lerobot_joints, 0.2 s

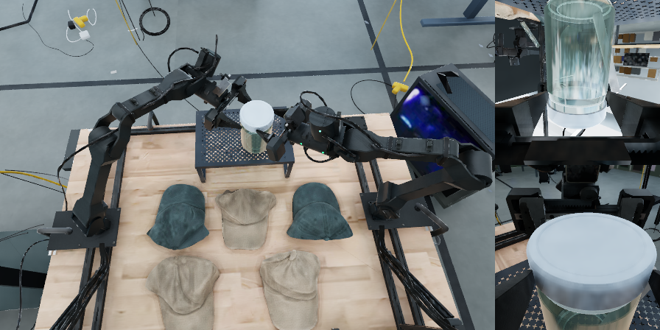R joints -21 72 51 5 16 5, 198 -90 277, 59 75 -28, 78 -62 0, 78. L joints 43 131 117 -31 76 41, 242 -32 250, -57 -80 -18, 82 -57 -3, 80. Camera -257 -8 940, 44 -2 -90, -6 -100 0
{"right_j1.pos": -21.4, "right_j2.pos": 72.3, "right_j3.pos": 51.5, "right_j4.pos": 4.6, "right_j5.pos": 15.7, "right_j6.pos": 4.8, "right_grip.pos": 98, "left_j1.pos": 42.8, "left_j2.pos": 131.3, "left_j3.pos": 117.2, "left_j4.pos": -30.5, "left_j5.pos": 75.8, "left_j6.pos": 40.7, "left_grip.pos": 100}

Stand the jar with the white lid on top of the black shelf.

{"right_j1.pos": -21.5, "right_j2.pos": 73.1, "right_j3.pos": 51.4, "right_j4.pos": 5.4, "right_j5.pos": 15.7, "right_j6.pos": 4.8, "right_grip.pos": 85, "left_j1.pos": 42.0, "left_j2.pos": 130.7, "left_j3.pos": 116.5, "left_j4.pos": -29.3, "left_j5.pos": 75.1, "left_j6.pos": 39.9, "left_grip.pos": 100}
